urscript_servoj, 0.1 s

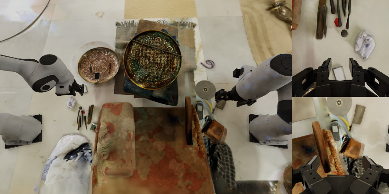R joints -1 -41 1 -153 0 113 46, 74 -382 322, 1 1 -100, -23 -97 -1, 85. L joints 23 -3 1 -160 -10 153 86, 211 413 93, -10 0 -100, -7 100 1, 36. Camera -154 -23 1017, 34 1 -94, 0 -100 -1
servoj([-0.0181, -0.7072, 0.0098, -2.6697, -0.0079, 1.9769, 0.8013]) # right
rq_move(0) # right
servoj([0.4042, -0.0567, 0.0198, -2.7919, -0.1701, 2.6672, 1.5021]) # left
rq_move(146) # left

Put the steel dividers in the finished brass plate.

servoj([0.3617, -0.0749, -0.0662, -2.9322, -0.0863, 2.8430, 1.2762]) # left
